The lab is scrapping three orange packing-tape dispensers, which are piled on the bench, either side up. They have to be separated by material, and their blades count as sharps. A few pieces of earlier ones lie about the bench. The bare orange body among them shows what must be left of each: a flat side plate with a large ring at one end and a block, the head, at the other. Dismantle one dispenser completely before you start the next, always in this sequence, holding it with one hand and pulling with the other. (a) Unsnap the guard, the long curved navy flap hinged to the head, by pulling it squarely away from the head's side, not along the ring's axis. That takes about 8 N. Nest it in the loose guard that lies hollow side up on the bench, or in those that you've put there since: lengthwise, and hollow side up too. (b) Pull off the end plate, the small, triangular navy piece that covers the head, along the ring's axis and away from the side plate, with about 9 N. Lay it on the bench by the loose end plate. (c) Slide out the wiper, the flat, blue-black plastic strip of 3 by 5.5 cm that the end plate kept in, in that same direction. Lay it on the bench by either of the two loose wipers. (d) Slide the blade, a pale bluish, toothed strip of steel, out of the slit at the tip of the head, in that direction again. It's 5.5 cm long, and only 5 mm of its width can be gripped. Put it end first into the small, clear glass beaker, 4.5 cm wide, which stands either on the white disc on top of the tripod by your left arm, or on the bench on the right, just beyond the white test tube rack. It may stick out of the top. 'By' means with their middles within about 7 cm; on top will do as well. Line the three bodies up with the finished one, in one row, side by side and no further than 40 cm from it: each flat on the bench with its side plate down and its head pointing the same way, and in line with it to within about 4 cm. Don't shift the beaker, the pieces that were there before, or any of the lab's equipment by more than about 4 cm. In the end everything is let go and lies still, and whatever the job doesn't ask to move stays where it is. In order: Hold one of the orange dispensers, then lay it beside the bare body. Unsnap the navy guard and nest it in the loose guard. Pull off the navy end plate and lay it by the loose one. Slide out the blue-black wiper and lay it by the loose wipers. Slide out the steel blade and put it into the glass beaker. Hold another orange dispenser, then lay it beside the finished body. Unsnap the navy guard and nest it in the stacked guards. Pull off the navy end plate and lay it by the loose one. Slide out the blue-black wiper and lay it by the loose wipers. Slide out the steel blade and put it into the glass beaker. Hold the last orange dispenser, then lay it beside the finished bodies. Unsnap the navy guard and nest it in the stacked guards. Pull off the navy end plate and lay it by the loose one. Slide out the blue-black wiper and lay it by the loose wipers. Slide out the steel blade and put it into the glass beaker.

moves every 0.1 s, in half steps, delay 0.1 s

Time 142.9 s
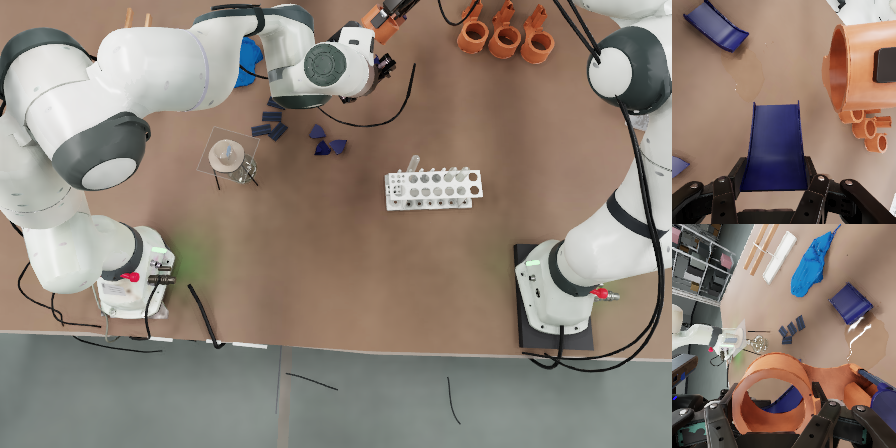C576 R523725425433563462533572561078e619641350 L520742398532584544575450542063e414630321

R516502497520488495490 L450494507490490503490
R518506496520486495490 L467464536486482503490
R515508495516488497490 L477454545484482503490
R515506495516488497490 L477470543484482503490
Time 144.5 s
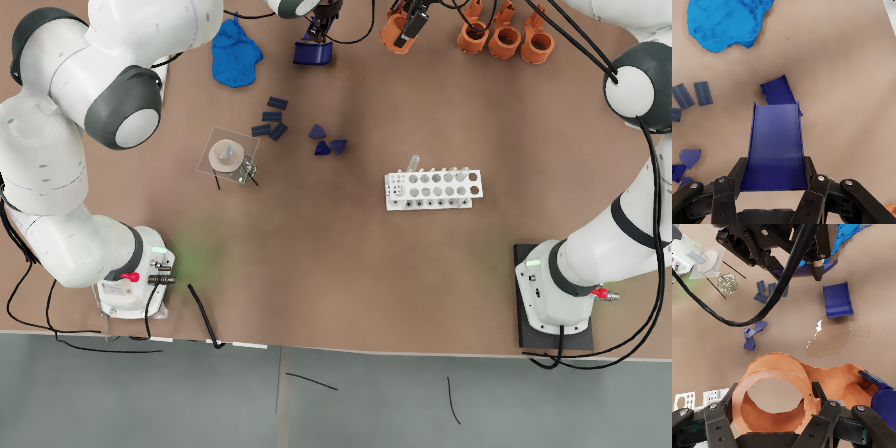C576 R535730422458587475505530595078e618633339 L493739437499598518540484590063e416641338

R515508495514482493490 L485546538488478508490
R514506493513484494490 L488550535491480509490
R513506496513484494490 L492554533491480509490
R518508496514482493490 L492556529491478509490
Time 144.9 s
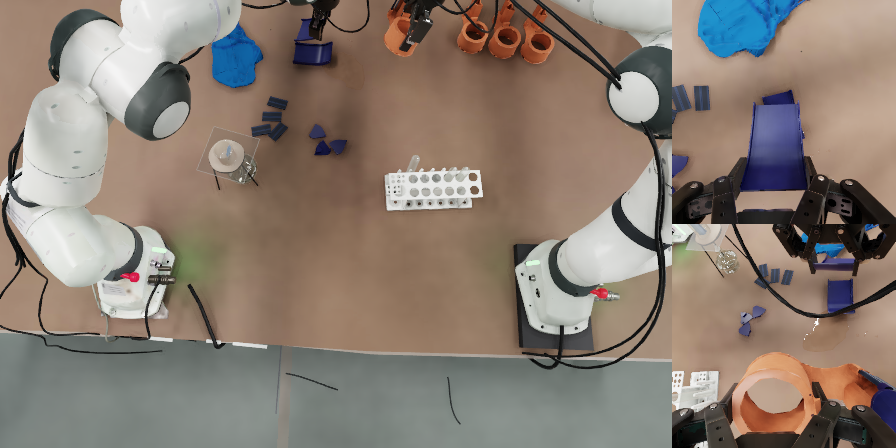C576 R538731421465591479494521598078e618631337 L490749443491599511526492596063e421653347

R517508494512484492490 L492556524491480509490
R513506496512482492490 L494562525493482508490
R516506497512480492490 L495560521493482508490
R515506495512484492490 L496556520495484507490
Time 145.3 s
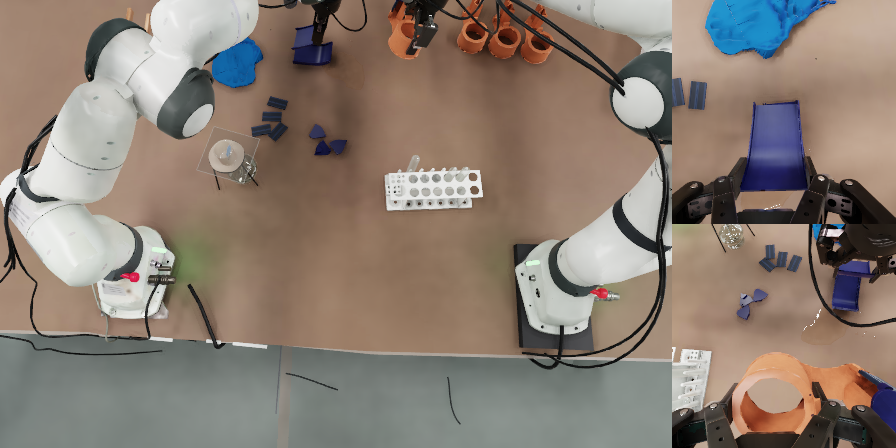C576 R541732421474595483482513598078e618630335 L487761447483598503512499599063e426666353

R519508493513480491490 L500558513497492504490
R520508495514476488490 L503554505
R513506496509484491490 L503534501
R513506496509482491490 L507528501
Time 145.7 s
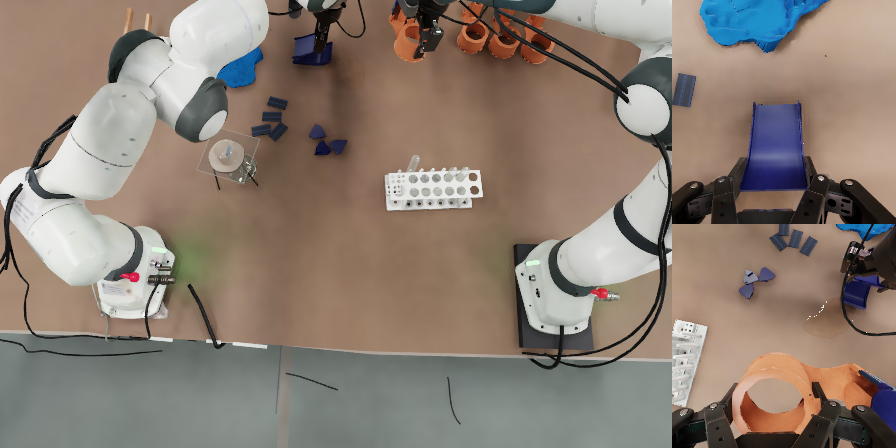C576 R544734420483598488468506594078e617628332 L487772449480598501509500600063e428677357

R521508497511476490490 L512526501
R513506496508484494490 L510522502
R511504495508486494490 L512522501
R516506497507484492490 L512516501
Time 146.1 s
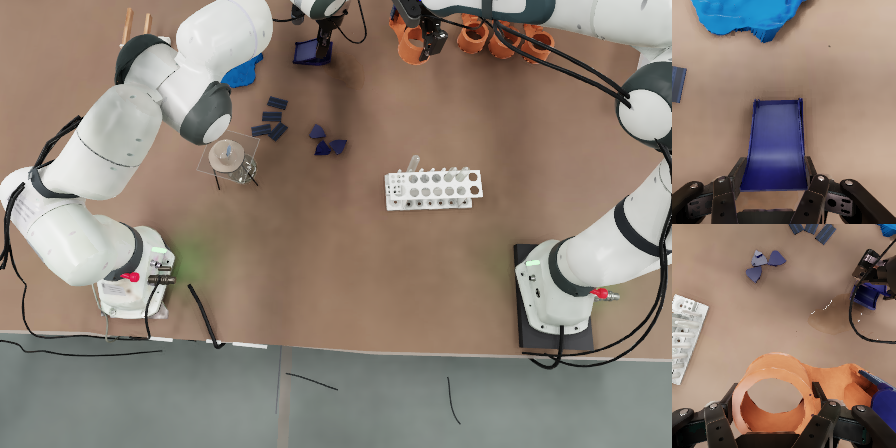C576 R547735419490599492456503590078e617628331 L488776449480598502509500600063e428681357

R514506493506484490490 L512522501
R507502496504490496490 L509520500
R508502498504492496490 L507518501
R510502497504490494490 L506516499
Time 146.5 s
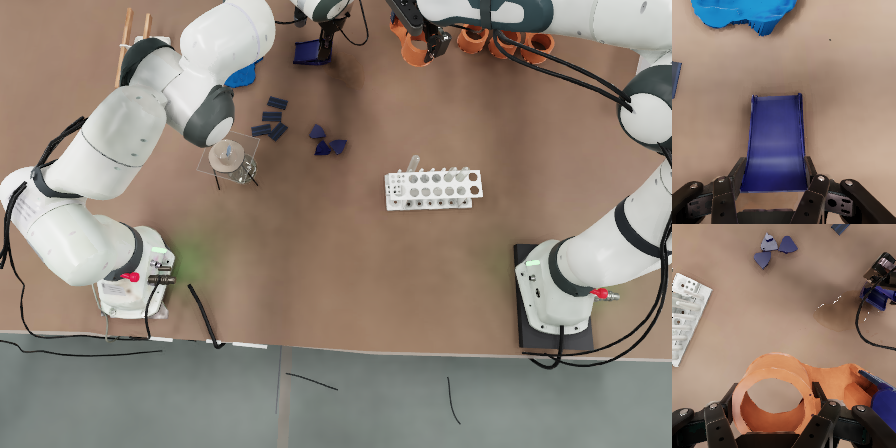C576 R549735419495600495450502586078e617627330 L489778449480598502509500600063e429683357

R509504496504488494490 L509522500
R510504497504486494490 L509524500
R512504496504488494490 L509522500
R505502497503494496490 L506514499
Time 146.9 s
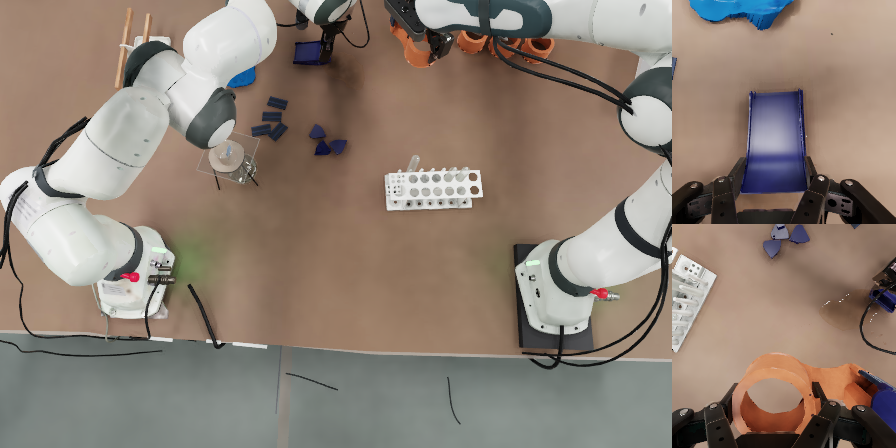C576 R551736418500600497442503582078e617627329 L490781449480598502509500600063e429685358

L502508499
L502506499
L502506499
L502506499
L502506499
L502506499
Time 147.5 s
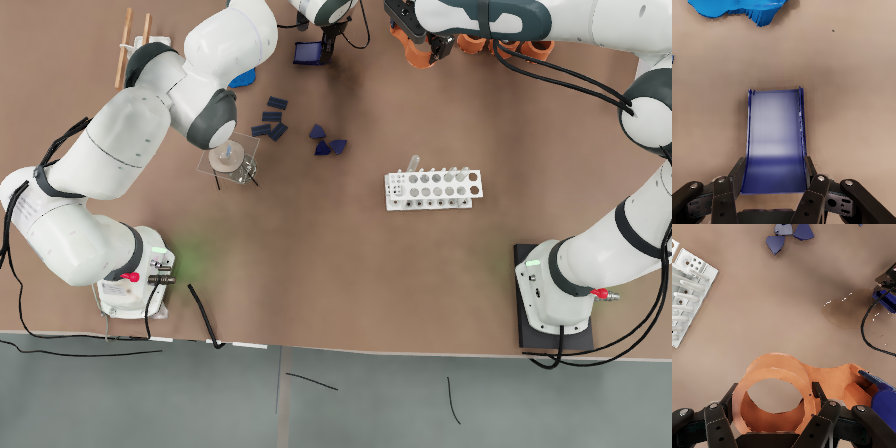C576 R551736418500600497442502581078e617627329 L490782449480598502509500600063e429686358

L502504499
hold
hold
hold
R490504494 L500500500500500500515
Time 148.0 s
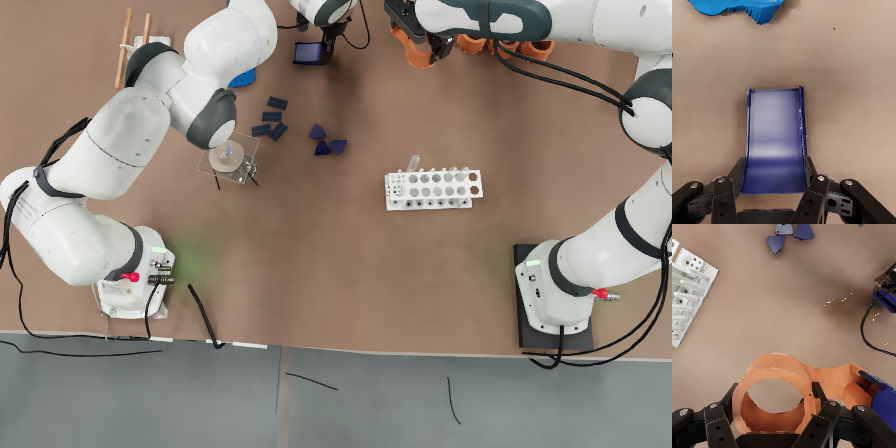C576 R551736418500600498442502581078e617627329 L491782449481598501509500600063e429687358

R480508487 L500500500500500500515
R474512484 L500500500500500500515
R475512486 L499496503500500500509
R475514486 L504462503
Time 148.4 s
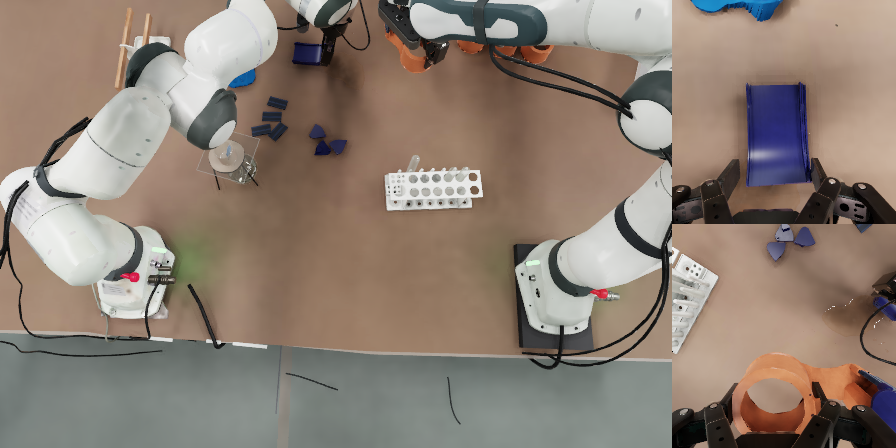C576 R547738415500600497441502581078e616627329 L491783449481598501509500600078e429686358

R471514483 L506434499
R478512486 L505442497
R479510490 L501450488500502496477
R477512489 L502454481499504489477
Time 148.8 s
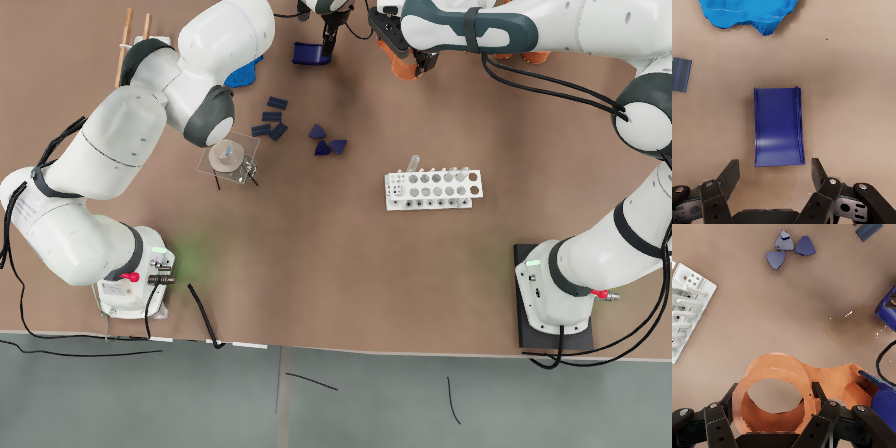C576 R542740412500600497441502581078e614628329 L492772448482598501509500600075e428679357

R473512486 L500444478499504489480
R471514486 L495446467497508481490
R470514484 L498464456496512469500
R463518478 L489462445497512462500
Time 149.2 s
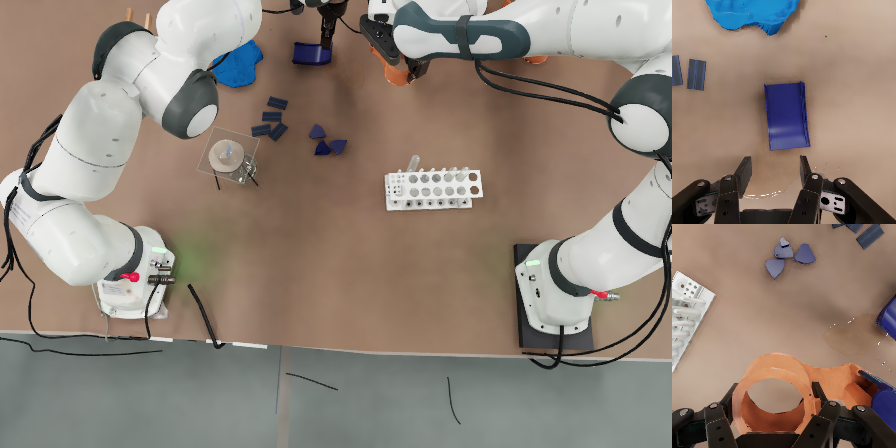C576 R536743407500600497441502581078e612629330 L493759441501600500516500599055e421658351

R460518477 L485450447499510462500
R463516480 L493454445500510464500
R463516480 L495460445499512462500
R463518480 L494456447499512462500
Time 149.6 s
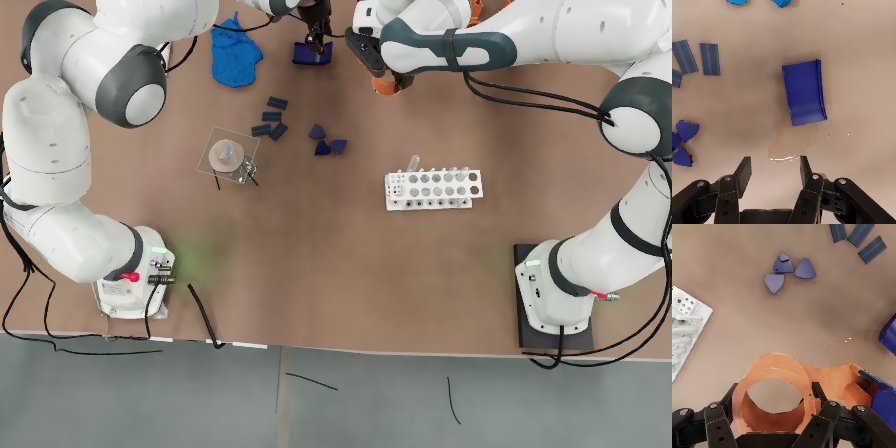C576 R529746403500600497441502581078e609630330 L492750431524597498523496597056e410641344

R462518481 L492452448501512462500
R462518481 L494454447502510463500
R463518478 L493456445504510462500
R463518478 L498458445504510462500
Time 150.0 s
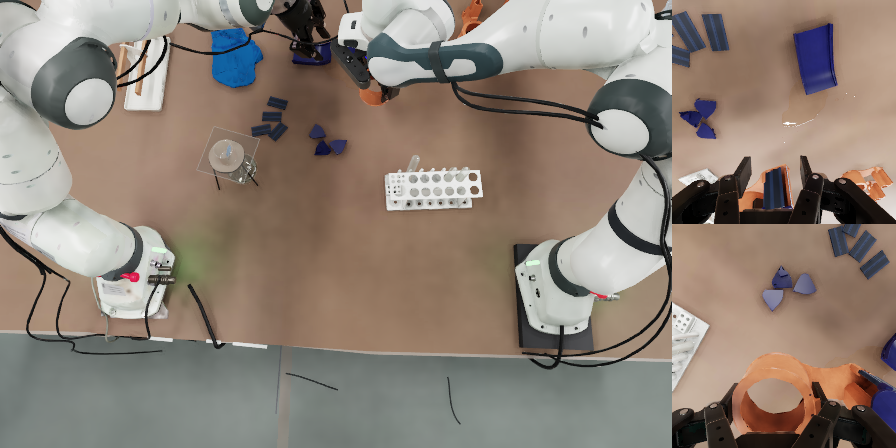C576 R521750398500600497441502581078e605633331 L491739420552585496529487595056e398630337

R466516481 L501462448505508464500
R477510489 L503478465503506479500
R486506494 L512506483501502493500
R489506496 L522522496
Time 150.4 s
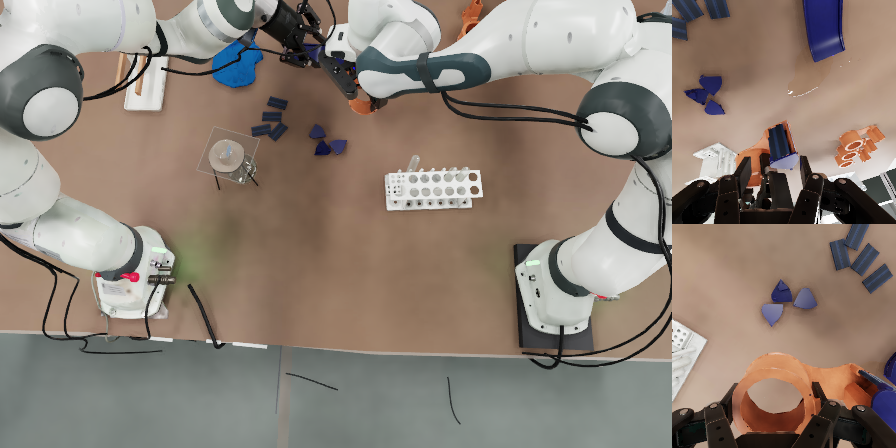C576 R517752395500600497441502581078e603634332 L492735413563578495530481593056e394627333

R486506494 L526528498
R487508495 L519520497
R490504498 L513512498
R493504499 L511510499
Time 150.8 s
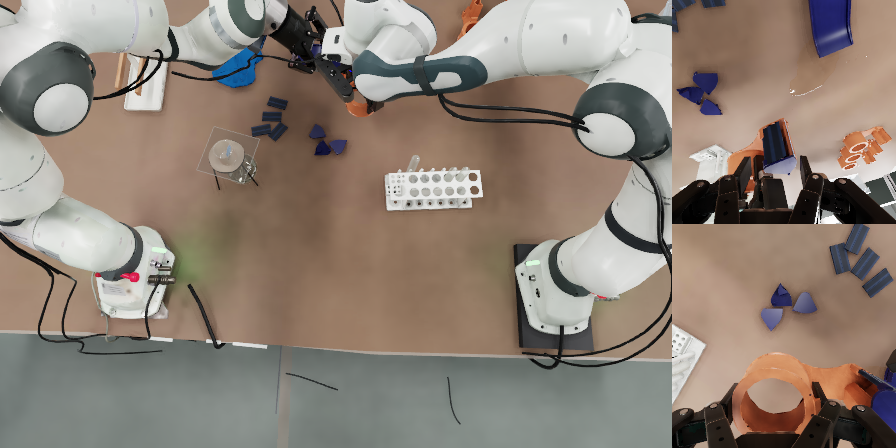C576 R515753394500600497441502581078e602635332 L496740413563578495530482594056e396628335

R492504497 L513512498
R492504497 L513510498
R492504497 L510510497
R493502499 L509510500
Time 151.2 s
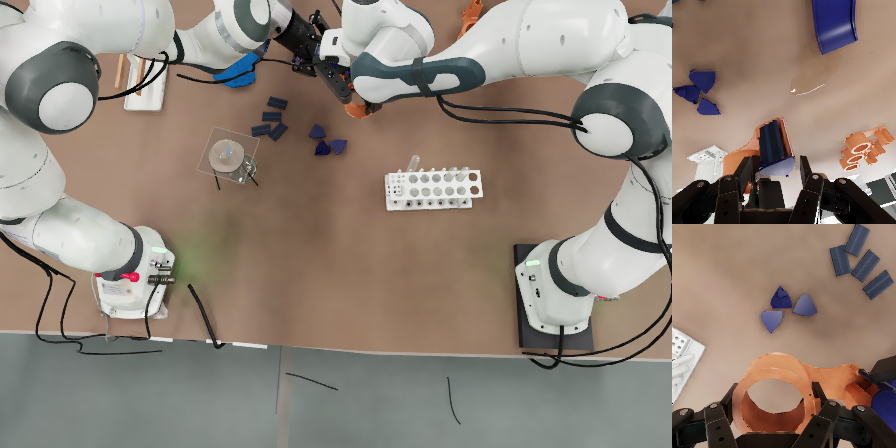C576 R514754393500600497441502581078e602635332 L499742412562578495530482594056e397629336

R496502500 L504506500
L503502501
hold
hold
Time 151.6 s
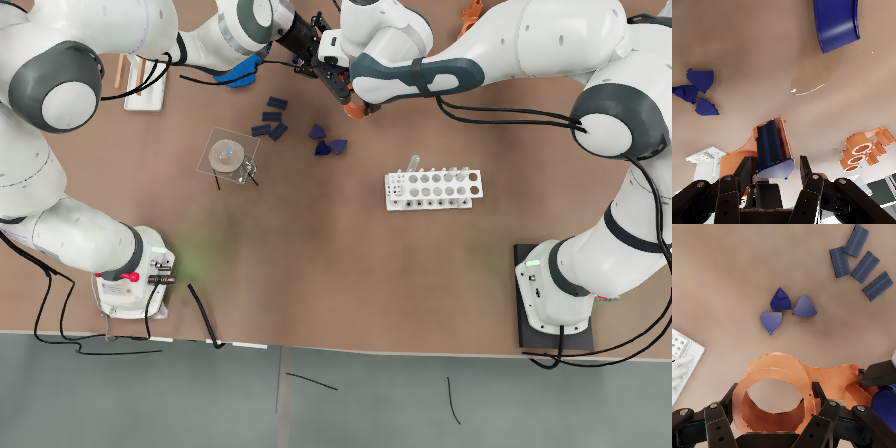C576 R513754393500600498441502581078e602635333 L499743412563578495530482594056e398630337

L503502501
L504504500
L504504500500500500460
L503502501500500500460
L501500502500500500460
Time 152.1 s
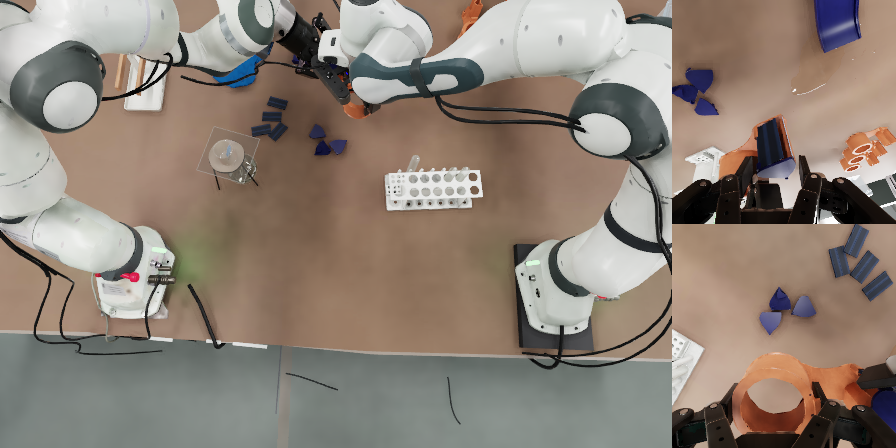C576 R513754393500600498442502581078e601635333 L500743412563578495530481593043e398630337

L500502500500500500460
L500502500500498500460
L500502500500498500460
L500490500500500500460
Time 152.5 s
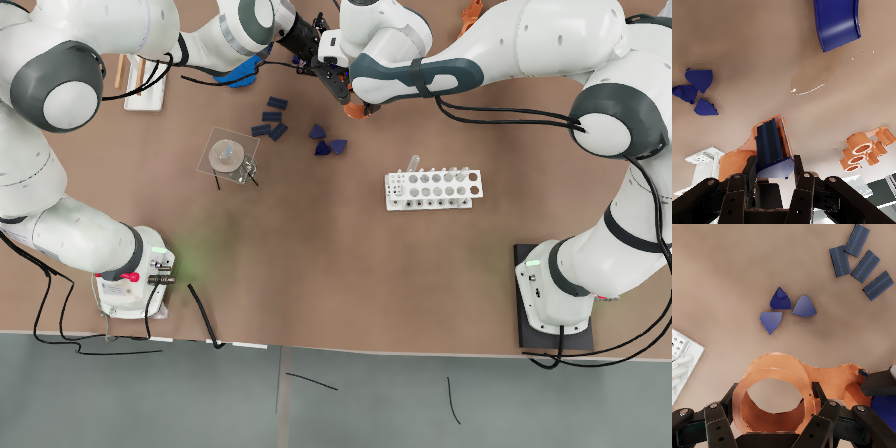C576 R513754393501600498441502581078e601635333 L500744412563578495530481594042e398630337

L500480500
L502460499
R503504496 L504444498
R503508496 L504454498
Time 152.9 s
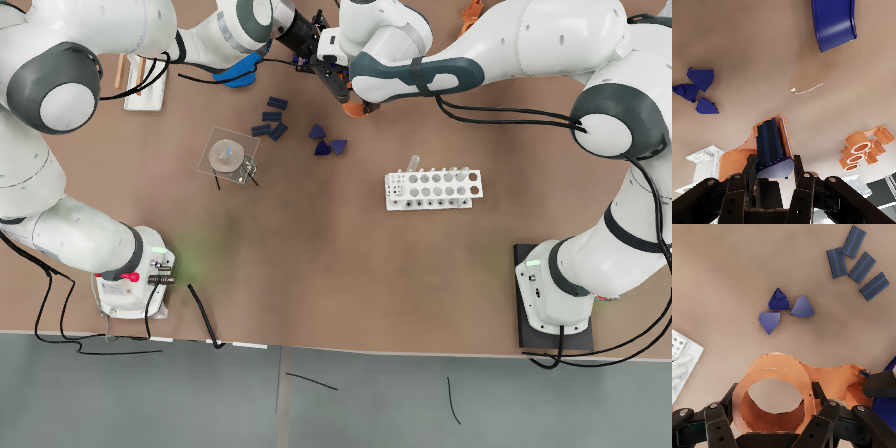C576 R513753394500600498442502581077e601635333 L499739412562578495530481594042e397629336

R501508497 L504476498
L497508499
L498508501
hold
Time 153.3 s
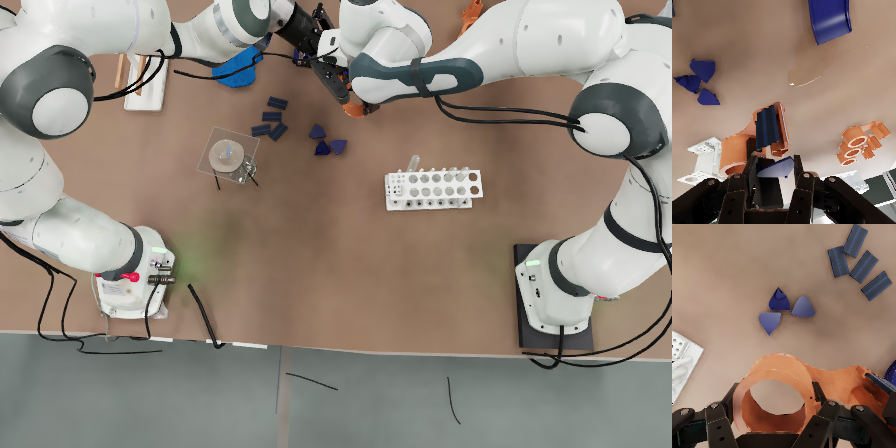C576 R513754394500600498442502581077e601635333 L500736412563578495530482594042e396627333

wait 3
L472486489502506504490
L448474481505512506490
L448472481503510505490
L453478476503510505490
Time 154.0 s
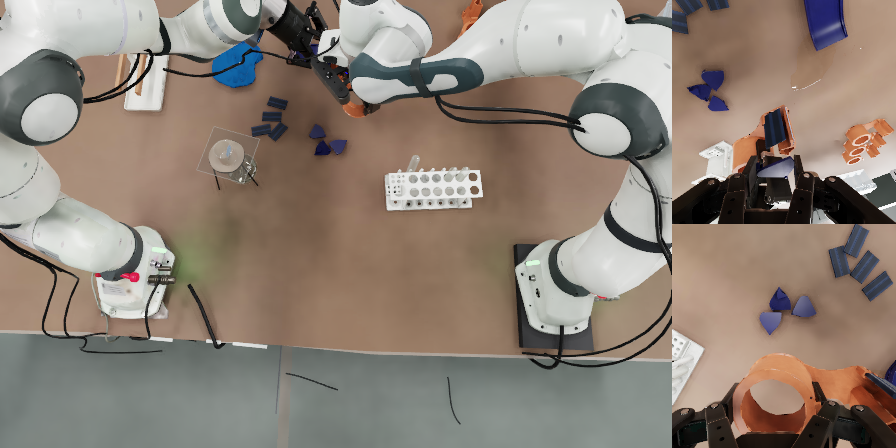C576 R513754393500600498442502581077e601635333 L492731409560580494536480591042e393625329

L453486472504514507490
L438474468504516509490
L455476476503510505490
L469490464503510505490
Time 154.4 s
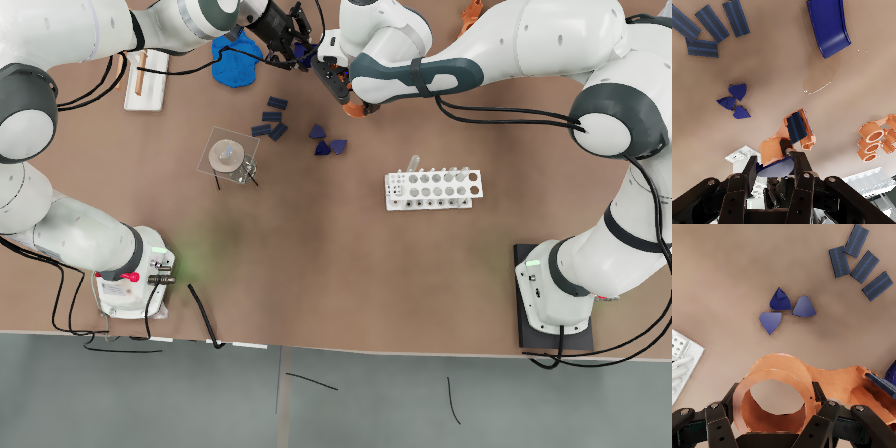C576 R513754393500600497442502581077e601635333 L482727403555583490546480586042e388620319

L473500446503514505490
L464492435504516507490
L472488456504510504490
L483508457503510505490
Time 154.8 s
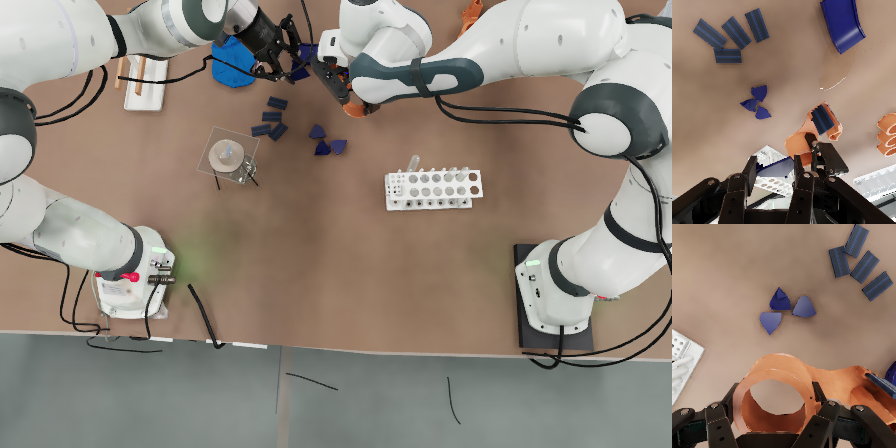C576 R513754393500600497442502581077e601635333 L476725392550585487555480581042e385618311

L493526445503514505490
L491528431504516507490
L491512455504510504490
L502530472504510503490
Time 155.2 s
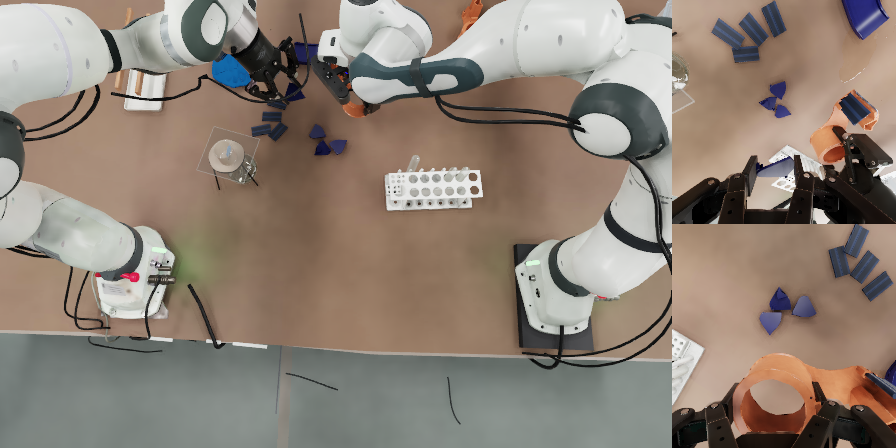C576 R513754393500600497442502581077e601635333 L475730381546587484564480575042e385618309

L512556479503514505490
L516574470504516507490
L511546481504510503490
L511540486502510504490
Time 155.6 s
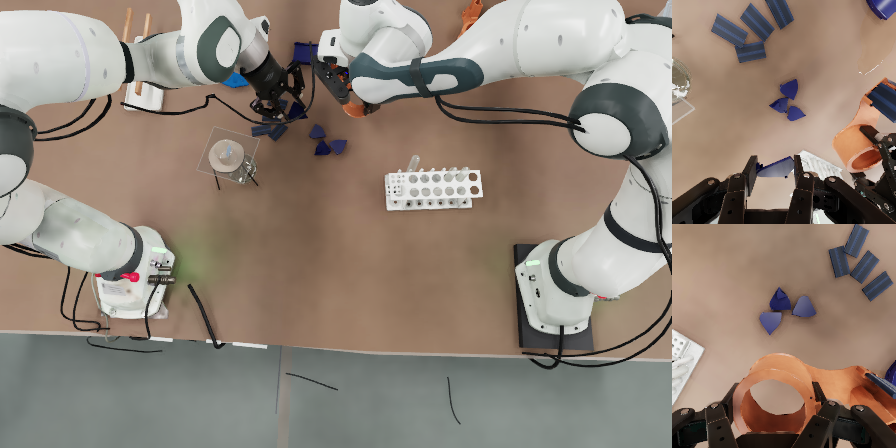C576 R513754393500600498442502581077e601635333 L477741376541589481571481568042e388619313

L513554485502514504490
L522574480501516506490
L518550491502510504490
L515542490502510504490
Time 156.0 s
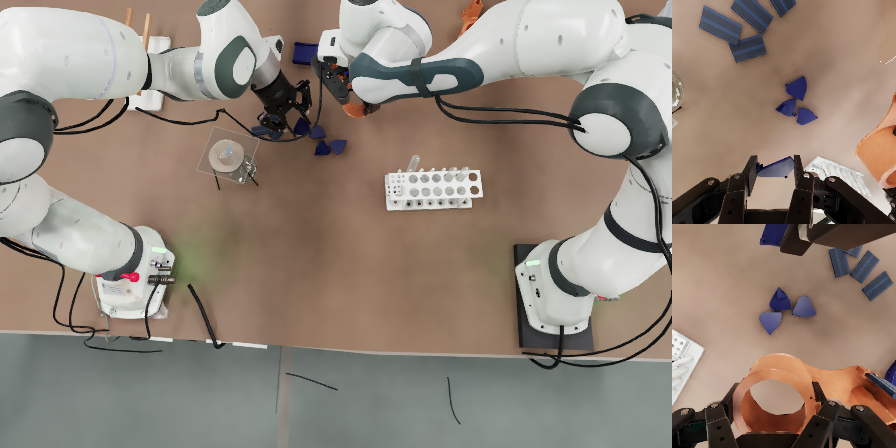C576 R513754393500600497442502581077e601635333 L479752373536591478578484561042e392621319

L515550486502514504490
L521574479503516505490
L518552491502512504490
L515544490501512502490
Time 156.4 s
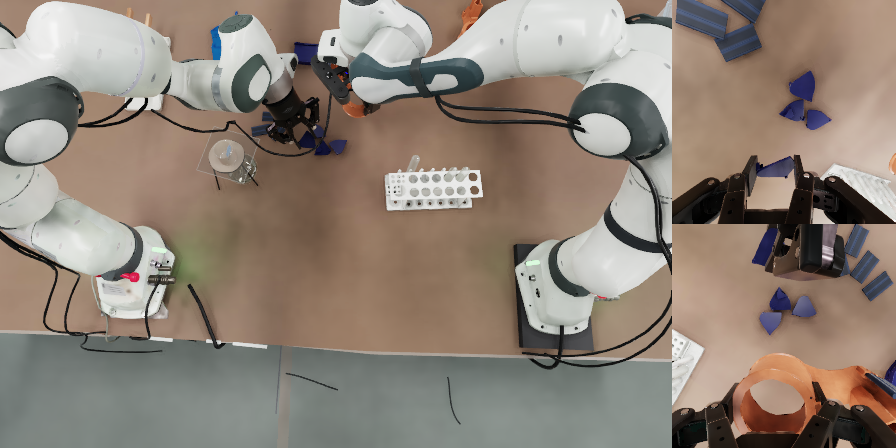C576 R513754393500600497442502581077e601635333 L482764369531592476584486553042e397625326

L513550487501514502490
L517570480500516504490
L519552488502510504490
L512534496501506502490
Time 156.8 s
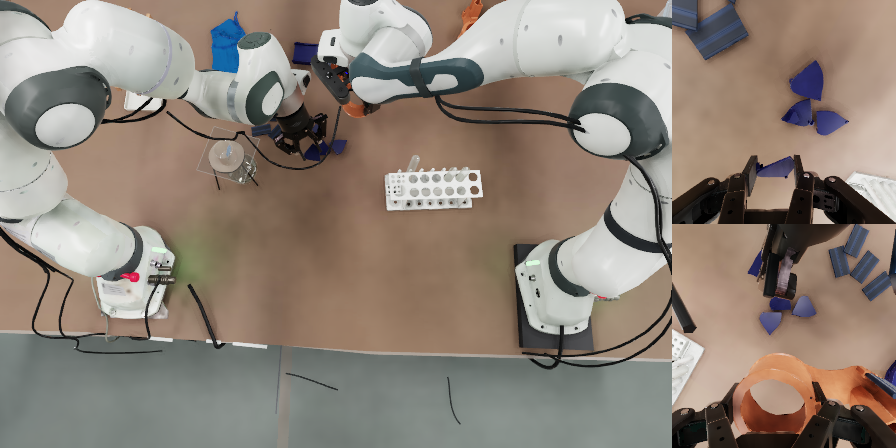C576 R513754393500600497442502581077e601635333 L485775366526593473589488544042e402630333

L504532500
L504540498
L506534499500502500490
L504520500
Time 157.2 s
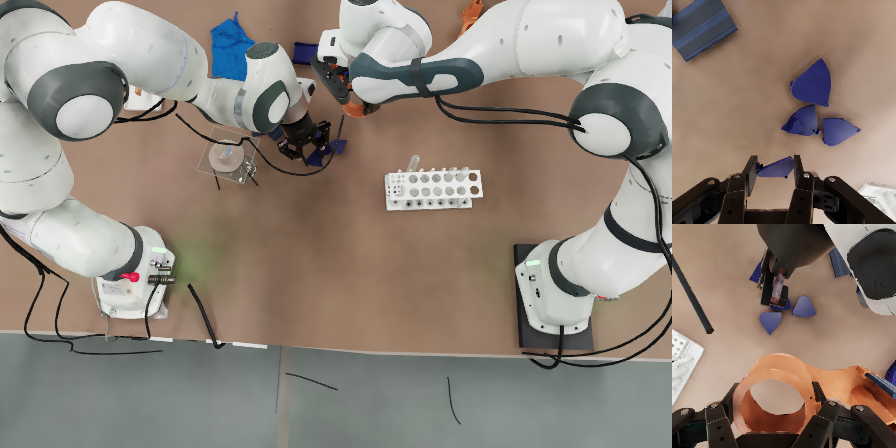C576 R513754393500600497442502581077e601635333 L485782365525593473590488542042e406634338

L504514500
L503518501
L504518500
L504516500500502500490
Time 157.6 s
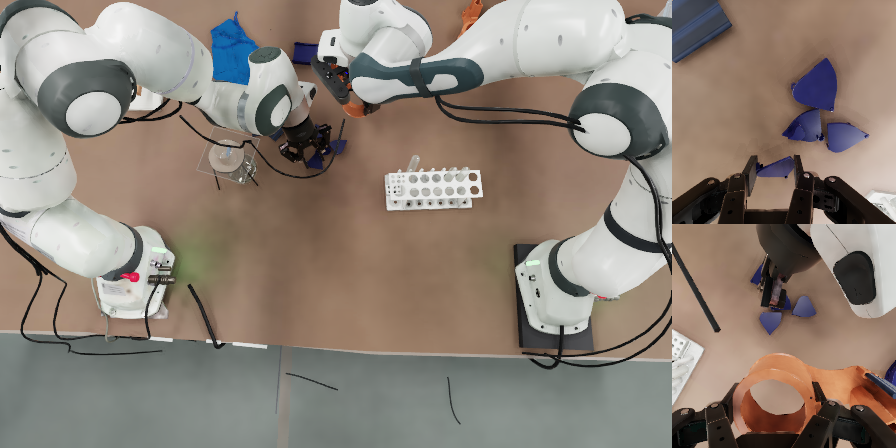C576 R513754393500600497442502581077e601635333 L485784365525593473590488542042e407635339

L504514500
L503510501
L503508501
L502508499
